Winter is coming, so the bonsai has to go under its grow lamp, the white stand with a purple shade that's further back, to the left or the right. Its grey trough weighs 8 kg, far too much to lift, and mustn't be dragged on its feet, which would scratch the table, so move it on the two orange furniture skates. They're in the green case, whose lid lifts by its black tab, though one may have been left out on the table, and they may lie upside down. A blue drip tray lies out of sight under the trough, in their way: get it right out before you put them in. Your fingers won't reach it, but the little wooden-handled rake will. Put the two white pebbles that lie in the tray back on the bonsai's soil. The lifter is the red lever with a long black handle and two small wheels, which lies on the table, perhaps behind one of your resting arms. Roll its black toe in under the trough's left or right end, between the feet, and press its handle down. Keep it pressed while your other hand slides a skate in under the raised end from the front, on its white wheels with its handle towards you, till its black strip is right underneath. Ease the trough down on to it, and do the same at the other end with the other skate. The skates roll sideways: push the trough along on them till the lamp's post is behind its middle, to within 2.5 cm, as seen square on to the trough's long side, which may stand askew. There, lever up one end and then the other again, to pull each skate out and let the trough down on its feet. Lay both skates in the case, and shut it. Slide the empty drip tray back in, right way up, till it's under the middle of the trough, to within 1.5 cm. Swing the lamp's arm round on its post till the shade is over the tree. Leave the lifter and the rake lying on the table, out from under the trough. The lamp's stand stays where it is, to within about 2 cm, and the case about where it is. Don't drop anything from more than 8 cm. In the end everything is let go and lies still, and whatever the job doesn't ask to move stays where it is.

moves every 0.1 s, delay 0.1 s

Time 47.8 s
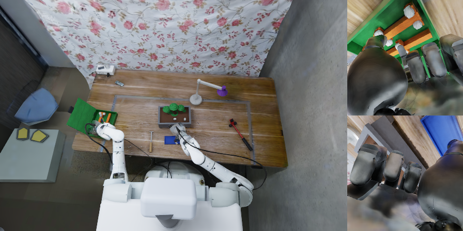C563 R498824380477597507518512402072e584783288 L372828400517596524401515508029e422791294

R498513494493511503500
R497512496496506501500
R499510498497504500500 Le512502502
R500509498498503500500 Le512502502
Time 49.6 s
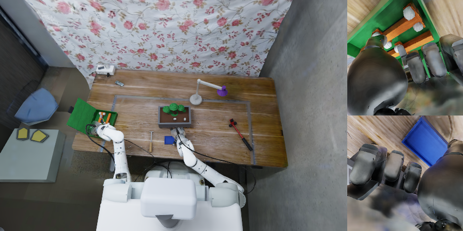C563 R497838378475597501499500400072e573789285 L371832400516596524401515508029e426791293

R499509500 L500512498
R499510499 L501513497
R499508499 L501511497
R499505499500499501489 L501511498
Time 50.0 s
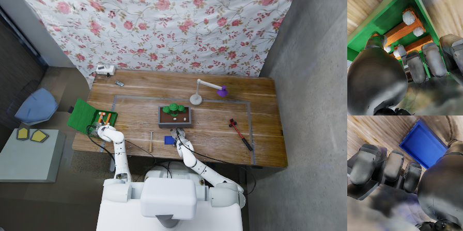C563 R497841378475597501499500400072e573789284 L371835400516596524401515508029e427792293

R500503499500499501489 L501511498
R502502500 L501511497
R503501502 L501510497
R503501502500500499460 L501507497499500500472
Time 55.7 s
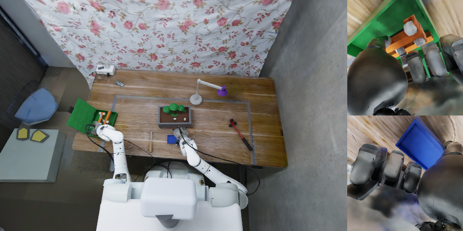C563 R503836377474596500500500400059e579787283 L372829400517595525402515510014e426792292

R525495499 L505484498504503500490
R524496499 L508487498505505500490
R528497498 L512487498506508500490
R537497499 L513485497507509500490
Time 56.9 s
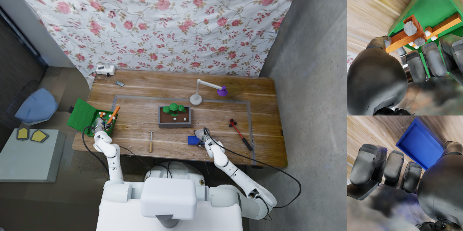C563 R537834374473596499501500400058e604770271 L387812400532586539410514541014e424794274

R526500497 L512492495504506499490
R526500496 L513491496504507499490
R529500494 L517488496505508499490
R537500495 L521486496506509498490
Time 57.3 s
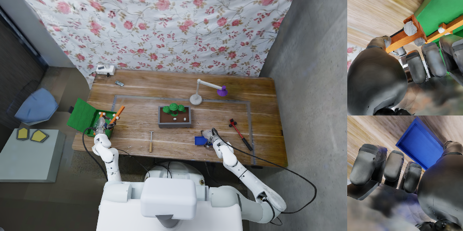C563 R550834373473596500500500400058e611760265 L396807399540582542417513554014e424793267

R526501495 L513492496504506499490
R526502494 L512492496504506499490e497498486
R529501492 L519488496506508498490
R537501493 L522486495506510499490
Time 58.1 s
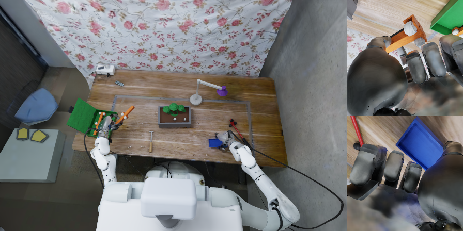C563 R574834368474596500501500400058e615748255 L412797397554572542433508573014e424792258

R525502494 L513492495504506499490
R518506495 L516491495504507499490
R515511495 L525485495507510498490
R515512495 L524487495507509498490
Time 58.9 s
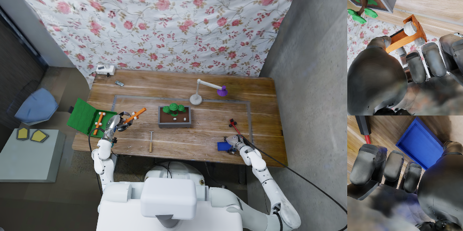C563 R588841365474596499500499400058e615748251 L431785392571559538455496589014e423791253

R497501501501499501521 L527487493507511498490
R497500500500500501517 L525488494507510498490
R496500499 L524489495507509498490
R497501499 L526487494507510497490
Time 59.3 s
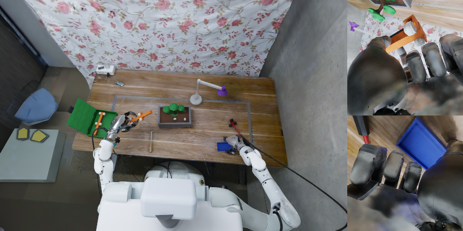C563 R588842365474596500500500400072e615749251 L441780389577554534468488594014e421790253

R496500499 L524487495506510497490
R497500499 L513494498503505499490
R498500499 L511495499503504500490
L513494497504505499490
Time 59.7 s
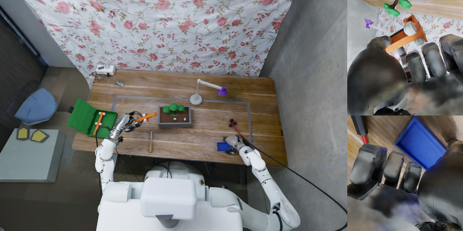C563 R587842365473596500500500400072e615749251 L449775387583549529477482596014e420790254

L513493498504505499490
L510495499503504499490e493499503
L508495499502503499490e493499502
L507497498502503500490
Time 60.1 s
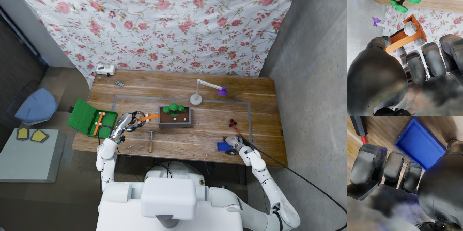C563 R587842365473596499500499400072e615749251 L453773386585546526483477596014e419791256

L507497498502503499490
L507496499502503499490
L507496499502503500490
L505497500
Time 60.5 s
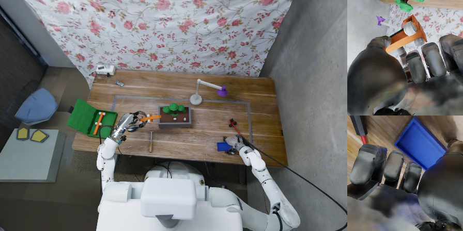C563 R587842365473596499500499400072e615749251 L456771385586544524486475596014e418791256

L502499500
hold
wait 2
R500484501
R499469501
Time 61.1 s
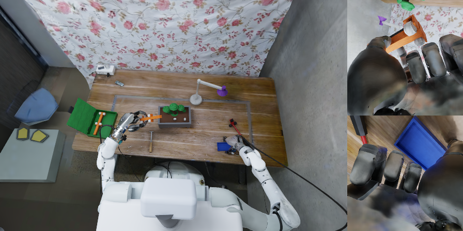C563 R587841364473596499500499400072e615748251 L457771385587544524487474596014e418791257

R487459505502498508492
R474458506502497516492
R470462507502497517491
R470464509502497517494
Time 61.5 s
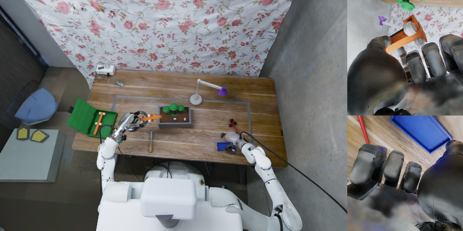C563 R579826366458591500503501400065e615747249 L457771385587544523487474596014e418791257

R467466509502496517493
R467467510502496517495
R465468509502496518493
R464469509502496518495
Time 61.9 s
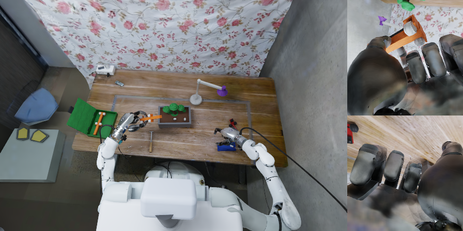C563 R564812369436577500507505400053e615749252 L457771385587544523487474596014e418791257

R464470509503495517494
R463470509503495517500
R463470509502495517493
R463470509502494517495
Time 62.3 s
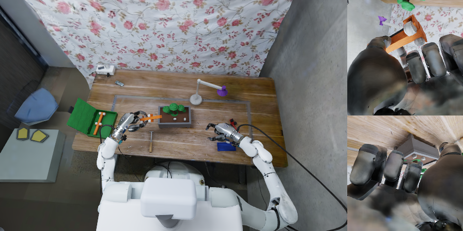C563 R549800372418557498511512401043e614752257 L457771385587544523487474596014e418791257

R463471509503494518495
R463471510503495518500
R462471510502494518500
R462470511503494518500
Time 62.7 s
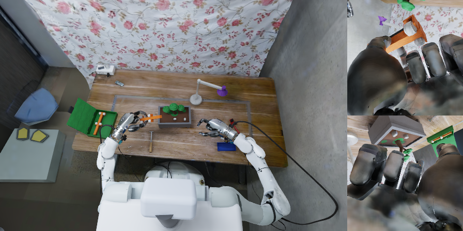C563 R534788376406535493515518403035e611759266 L457771385587544523487474596014e418791257

R462471511503494517500
R462471510503493518500
R461471510503492518500
R461472510502493518500
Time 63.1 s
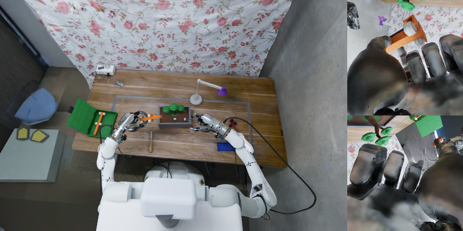C563 R520777379402510485517527405035e603770276 L457771385587544523487474596014e418791257

R460471509502493517500
R459473508502492517500
R457473506503492518500
R455473505503492518500
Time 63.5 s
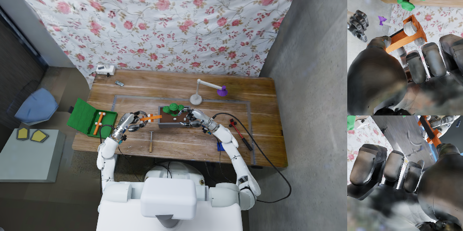C563 R504766383404486475519534408035e590780287 L457771385587544523487474596014e418791257

R464480501501495511500
R475488499501497505500
R485493498
R487495497500499501500
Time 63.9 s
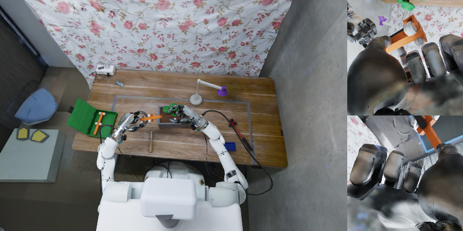C563 R492759384409474469520539410035e578784295 L457771385587544523487474596014e418791257

R489495497500499501500
R491497497
R492498498500499501500
R493497499
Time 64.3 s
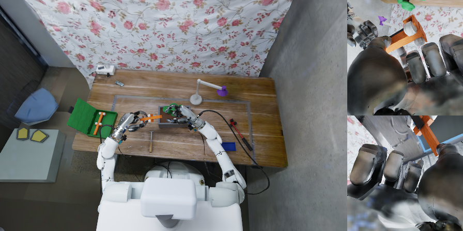C563 R488758383410473467520540411035e576785295 L457771385587544523487474596014e418791257

R492497499500500501500
R493497499
R495499498
R498501499
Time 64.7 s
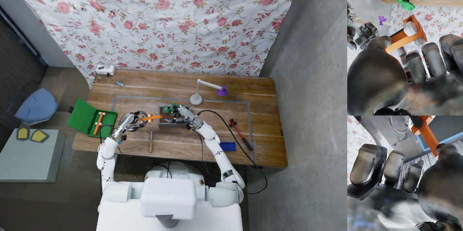C563 R485756382410471467520540411035e575785296 L457771385587544523487474596014e418791257

hold
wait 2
R492499497
R487497494
R486496492500500501500
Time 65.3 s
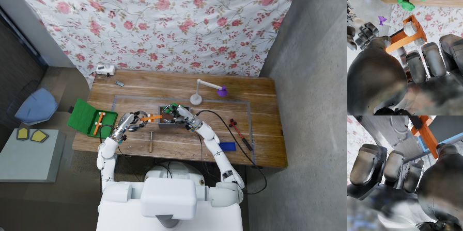C563 R483756382410472468520540411035e574786295 L457771385587544523487474596014e418791257

R489497494
R493498496
R495498497
R494498498
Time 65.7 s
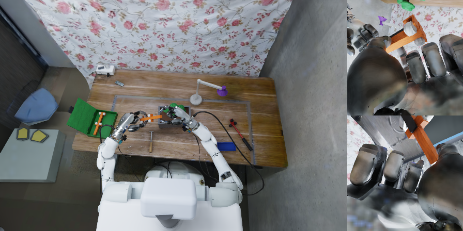C563 R479755380410471468519540411035e572787294 L457771385587544523487474596014e418791257

R493498497
R493497497
R493498497
R496499498499500500467
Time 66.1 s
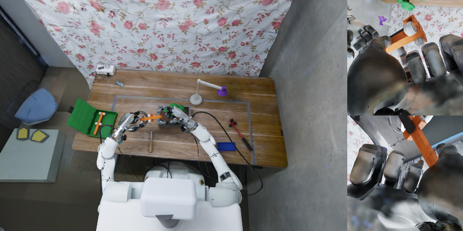C563 R477754379410471468519540410035e572787293 L457771385587544523487474596014e418791257

R498500499499500500467
R500500499500500500489
R500500499500500500489
R500500499500500500489
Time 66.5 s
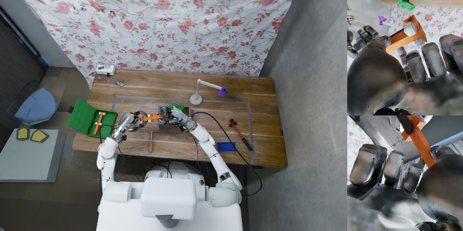C563 R476754379410470468519540410015e571787293 L457771385587544523487474596014e418791257

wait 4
L500500500500500500521
L500500500500500500521
L500500500500500500513
hold
hold
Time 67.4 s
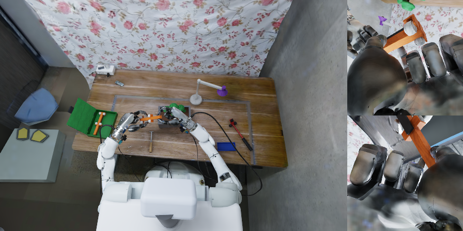C563 R476754379410471468519540410015e571787292 L457771385587544523487474596029e418791257

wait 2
L492496498
L485492495
L482492495
L489496497
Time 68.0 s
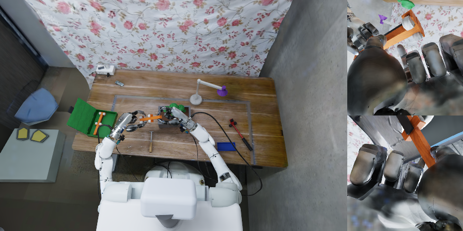C563 R476754379410470468519540410015e571787292 L453769384587544523488474596029e416790257

L491498498
L491497497
L490497497
L491498497
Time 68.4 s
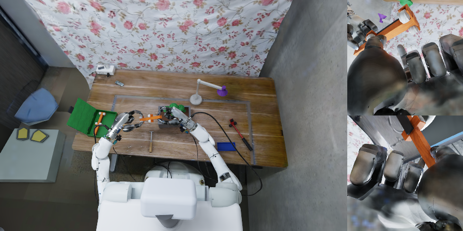C563 R476754379410470468519540410015e571787292 L450767383587544523488474596029e414790257

L492499497
L493499497
L493499497
L494499498
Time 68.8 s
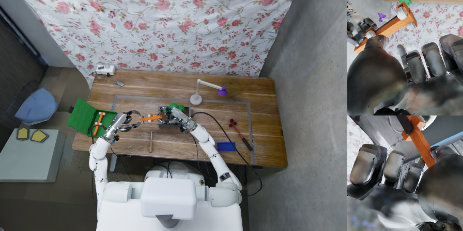C563 R476754379410470468519540410015e571787292 L447765382587544523487474596029e413789257

L497500499
hold
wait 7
R500511493503499496490 L488508505498495501500
R500521486505498492490 L477517511496491502500
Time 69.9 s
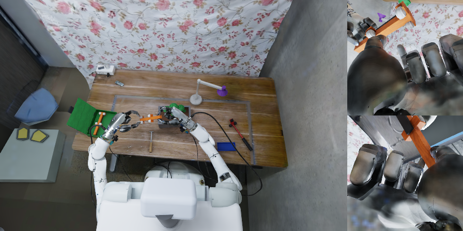C563 R476755378410472468519540411014e572787292 L445766383586545524487475596029e412789256

R500527484506498490490 L472520513495489502500
R500518490504499493490 L481513508497493501500
R501515492504499493490 L480513508496492501500
R501518489506498491490 L475517512495489503500
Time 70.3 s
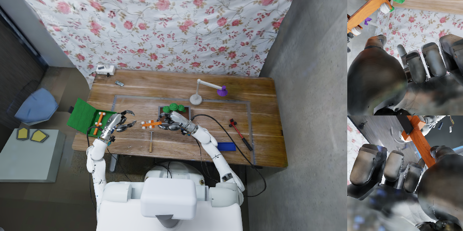C563 R475763373408484464527543414014e575787291 L437772387581549531476480595029e413789255

R501520488507497489490 L472519513495488503500
R501518490507497489490 L473517512495489503500
R502515492507497490490 L472518512494488503500
R502514492507497490490 L473516512495488503500
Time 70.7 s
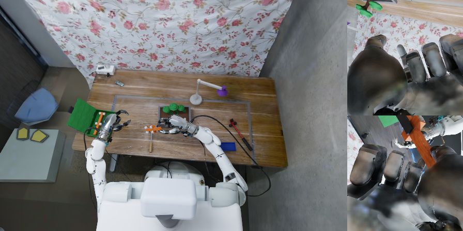C563 R475771368409502459537545419014e578785292 L425781393573556540461486591029e414789254

R501514493508497490490 L474516512495489502500e498500501
R501512494509497490490 L474516512494489502500e497500503
R502511495508497490490 L475516512494489503500
R502511496508497490490 L476514513495489503500
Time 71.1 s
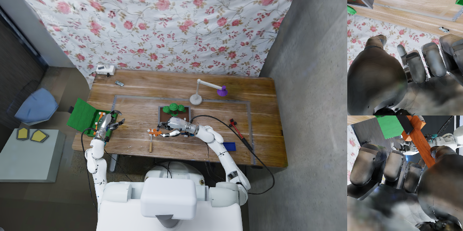C563 R475778365412520456547547425014e581783294 L414789397563563546446492584029e415789255

R502511496509498490490 L475513513495489503500
R501510496508498490490 L477512512495490502500
R501509496508498490490 L476513513494489502500
R502510497509497490490 L475515514493489503500
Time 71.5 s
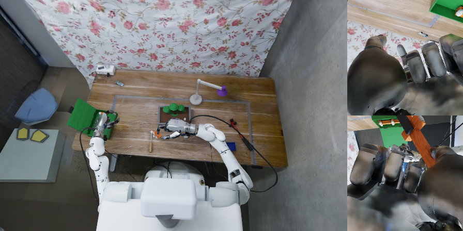C563 R476782363417535456556547431014e584781295 L404795402553569549435496576029e415790257

R502509497509497491490 L479513513494490502500
R501509497509498490490 L478513513494490502500
R501510496510497490490 L475515513493489502500e494501521
R501508497508498492490 L479511512495490502500
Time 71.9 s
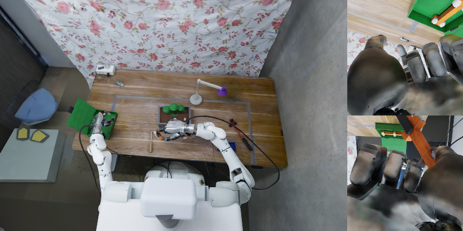C563 R477788361426554459566545440014e586779297 L392803407540577549422501563029e415791265

R501509498509498491490 L480511513494490503500
R502511497510497489490 L477515514492488502500
R501507497508497491490 L482510513494491501500
R501508497509497491490 L482509513494491502500
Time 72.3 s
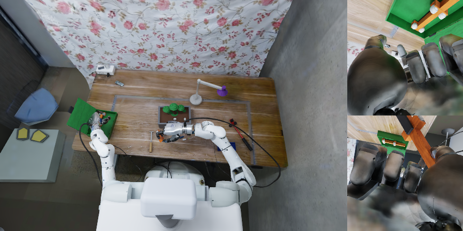C563 R477793360437568464575541448014e587778298 L381809410529583547413503549029e414791274

R501513496511497489490 L475513513492487503500
R500508497508498492490 L484509512494491502500
R500508496509497492490 L487508514494491502500
R502514497512497489490 L477513512491487502500
